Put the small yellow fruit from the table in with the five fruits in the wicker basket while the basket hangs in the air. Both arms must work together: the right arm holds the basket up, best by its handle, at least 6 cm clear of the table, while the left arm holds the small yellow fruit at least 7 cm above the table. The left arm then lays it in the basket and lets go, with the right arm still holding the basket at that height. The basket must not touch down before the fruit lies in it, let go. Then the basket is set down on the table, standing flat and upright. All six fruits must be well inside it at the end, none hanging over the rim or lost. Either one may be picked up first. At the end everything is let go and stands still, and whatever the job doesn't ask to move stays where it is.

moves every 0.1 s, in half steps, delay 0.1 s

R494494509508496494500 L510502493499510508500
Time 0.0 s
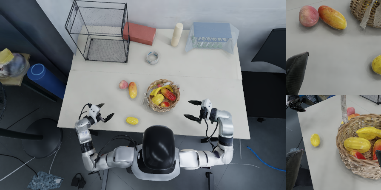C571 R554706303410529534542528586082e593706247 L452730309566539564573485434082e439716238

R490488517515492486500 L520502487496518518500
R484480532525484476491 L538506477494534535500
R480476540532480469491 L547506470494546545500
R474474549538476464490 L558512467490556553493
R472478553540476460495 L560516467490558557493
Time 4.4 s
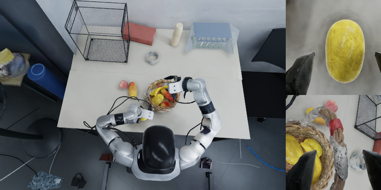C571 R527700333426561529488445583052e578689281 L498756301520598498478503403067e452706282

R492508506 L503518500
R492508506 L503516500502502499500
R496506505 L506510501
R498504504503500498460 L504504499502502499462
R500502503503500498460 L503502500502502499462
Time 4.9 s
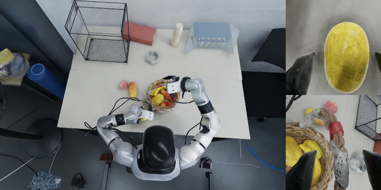C571 R526700334426561530488445583045e578690281 L498758301520598499478503403061e452708282

R500502503503500498463 L502500499502502499476
R498500501502500499482 L502500499502502499493
R500502500500500497487 L502500499502502499494
R500502500500500497487 L502500499500502500494
R500502500500500497487 L502500499500502500504
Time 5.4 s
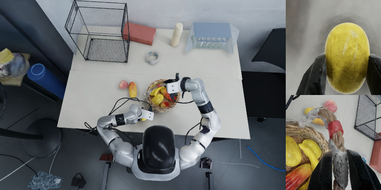C571 R526701334427561530488444582015e578690281 L499759301520598499477504403036e452708282

hold
hold
hold
hold
R500496500 L499480498
R500490500 L496462498
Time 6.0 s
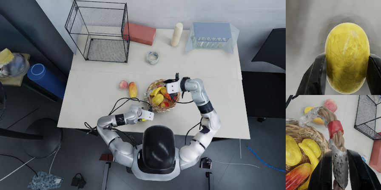C571 R526701334427561531487444582015e578689282 L499758301520598499477504403036e452707282

R500478500 L494434495
R501468502 L494416492
R500458503 L502398493510508497500
R500452503504498505490 L512392493520516497500
R498452501 L526392495528522497500
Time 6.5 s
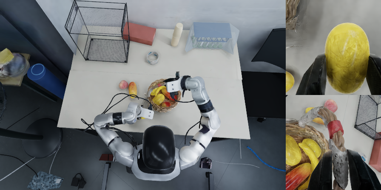C571 R526696334428564529486446583014e576687283 L498739301520598506471512405036e452696284

R497450502504498505490 L535396496528524497500
R497448502504498505490 L542400503528524497500e526424515
R497450502 L549402506528524497500e531422512
R497452502 L555414516528522497500
R497452502e489464498 L560424527526522498500
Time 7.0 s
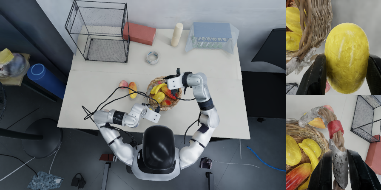C571 R525688334428563528485446583014e574682284 L507717302525594525454534418036e456682287

R496456501e489464498 L560440543523518498500
R496462501 L558450554523516498500
R496472501501498504490 L544468549518512497500e524474502
R494474499 L534472542516508498500e519476498
R496482498 L515488524506502498500
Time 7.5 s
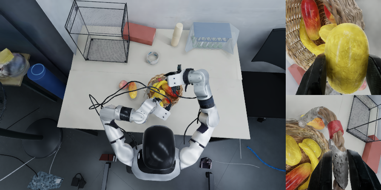C571 R525681335428563528485446582014e571677284 L520705311531587538442549435036e464675289

R497486500 L508498514
R497490500 L502498509
R497490500 L500498507
R497488500 L499498506
R497490500 L499498506
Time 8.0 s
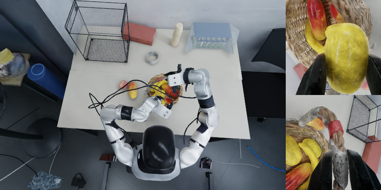C571 R525681335428563528485446583014e571676284 L521705312531587538442549435036e464673289

R497490500 L501498504
R497492500
R500494500
hold
hold
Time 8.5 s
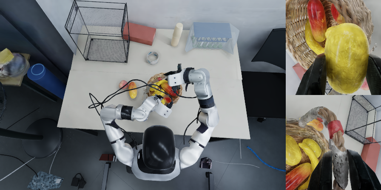C571 R524680334427562529485444582014e570676284 L521705312531587538443549434036e465673289

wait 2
L514502515
L527504530
L540508547501498502500
L542508556
L542518559
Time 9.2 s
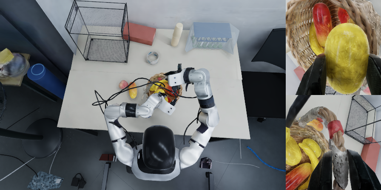C571 R524680335427562529485444582014e570676284 L528707318531588537442548434036e471675291

L537524560
L531538554
L526540548
L515528534
L512522526
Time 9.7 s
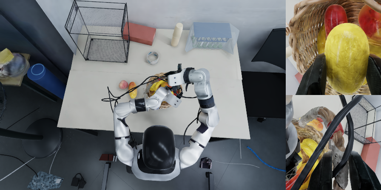C571 R524680335427562529485444582014e570676284 L535714327531588537443548434036e479679294

L508520521
L510524517
L508518517
L505514514
L504508512
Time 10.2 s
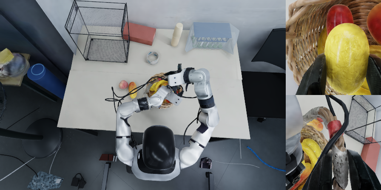C571 R524680335427562529485444582014e570676284 L537719330531587537444549433036e482682294

L504508509
L506510508
L506512508
L503508508
L502502506503500500518
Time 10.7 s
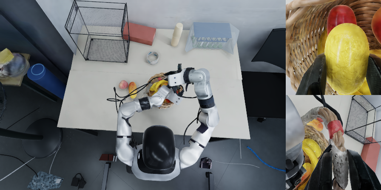C571 R524680335427562529485444582014e570676284 L538722332531587538444549433036e483684294

L500498503503500500518
L501498502501500502512
hold
hold
hold
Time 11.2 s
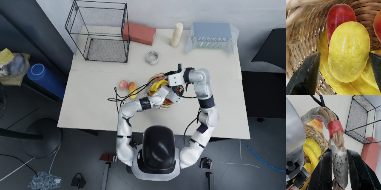C571 R524680335427562529485444582014e570676284 L538722333531587538444549433053e484684294

hold
hold
hold
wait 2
L493482490
L486466481
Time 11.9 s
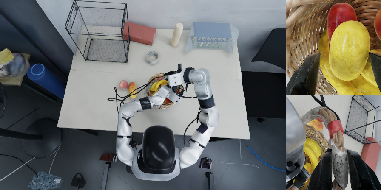C571 R524680335427562529485444582014e570676284 L538721333530587538443549434053e483683294

L476448465
L474442455
L478448457
L473458450
L466462445
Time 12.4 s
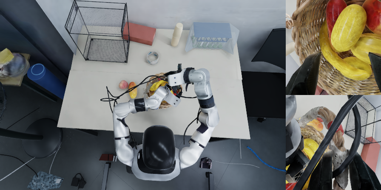C571 R524680335427562529485444582014e571676284 L532711326530587540443549434053e477677293

Re502488493 L466468448
R500510500e508492491 L467480442
R500522500 L460488437
R497526500 L461492442
R499532498 L460496437
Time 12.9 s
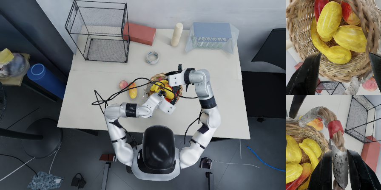C571 R525682335427562529486445582014e572675283 L524705315530587539443549434053e468673290

R500536497 L458500434
R500534497 L460502440
R498536497 L464504445
R499534498 L466504451e468490477
R500534497 L466504455e469488476
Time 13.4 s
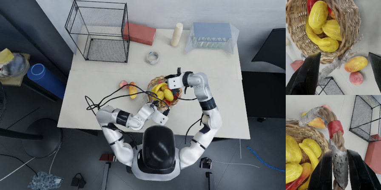C571 R526690335427562529486445582014e575679282 L515704303530587540443550435053e461671286

R498518497 L480506470
R496516498 L491510484
R497518500 L498506497
R499524498 L498504501
R499520498 L498504501
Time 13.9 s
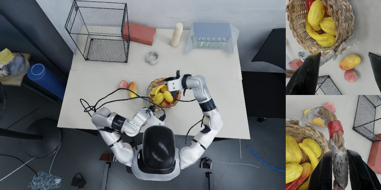C571 R526697335427562528485445583014e577683281 L512704298530587539442550435053e457669283

R499514498 L498504501
R499512498 L498504501e494494492
R500512500 Le496492491
R500514500
R498512501 L502506499
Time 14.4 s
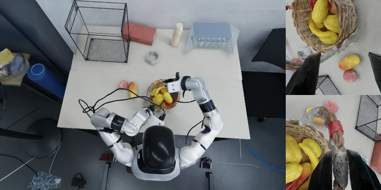C571 R526700334427562528486445583014e578684281 L511704298530587539444549434053e457669282

R500506500
R500504500
hold
hold
R500502500500500500532
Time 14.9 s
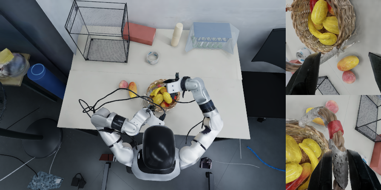C571 R526701334426562528485445582014e578685281 L512704298530587538443549434053e457669282

R501502502500500500532
R502502499500500500525
R502502499499500498506
hold
hold
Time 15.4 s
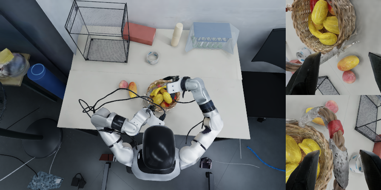C571 R526701334426561528485444582045e579685280 L512704298530587538443549434053e457669282

hold
R512486496
R526472491
R545452484
R556438478
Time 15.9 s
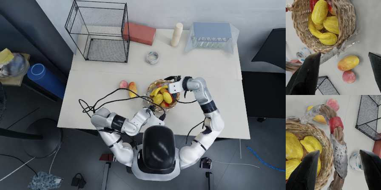C571 R529698333428563529485445582045e579684279 L512704298530587538443549434053e457669282

R556434475
R554436475
R534460482
R516482491
R502498496
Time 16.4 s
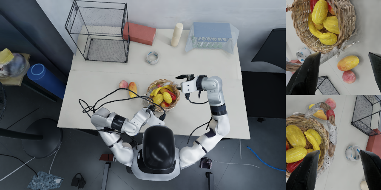C571 R539686329427562529485444582045e582679276 L512704298530587538443549434053e457669282

hold
hold
hold
hold
hold
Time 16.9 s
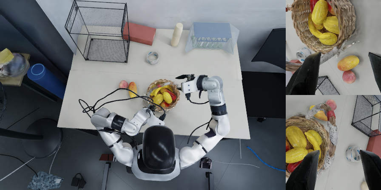C571 R539686329427562528485445582045e582679276 L512704298530587538443549434053e457669282

hold
hold
hold
hold
hold
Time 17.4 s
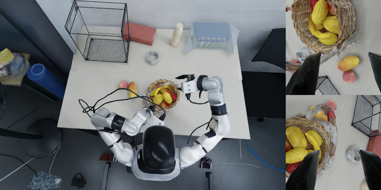C571 R539686329427562528485445582045e582679276 L512704298530587538443549434053e457669282

hold
hold
hold
hold
hold
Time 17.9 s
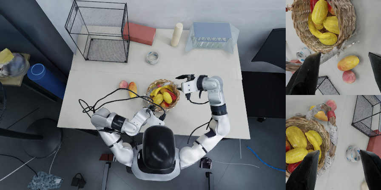C571 R539686329427562528485445582045e582679276 L512704298530587538443549434053e457669282

hold
hold
hold
hold
hold
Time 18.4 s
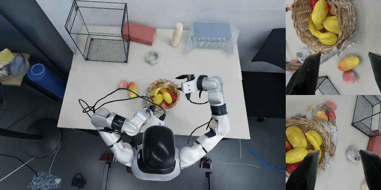C571 R539686329427562528485445582045e582679276 L512704298530587538443549434053e457669282

done
